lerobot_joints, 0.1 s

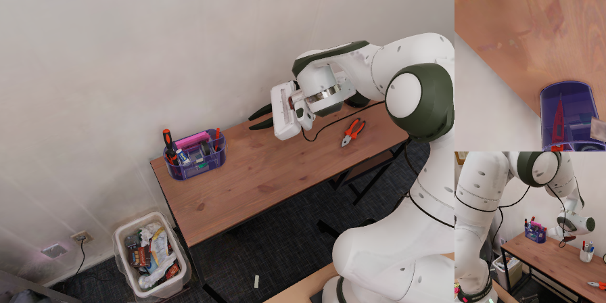R joints -50 26 31 -123 63 133 89, 584 -34 154, 38 70 -60, -88 47 0, 33. Camera 41 357 1031, 47 -25 -85, -47 -88 0
{"j1.pos": -49.6, "j2.pos": 26.3, "j3.pos": 31.4, "j4.pos": -123.4, "j5.pos": 62.5, "j6.pos": 132.5, "j7.pos": 88.8, "grip.pos": 38}

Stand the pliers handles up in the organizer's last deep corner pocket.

{"j1.pos": -50.2, "j2.pos": 24.6, "j3.pos": 29.4, "j4.pos": -123.7, "j5.pos": 57.5, "j6.pos": 132.3, "j7.pos": 88.0, "grip.pos": 40}
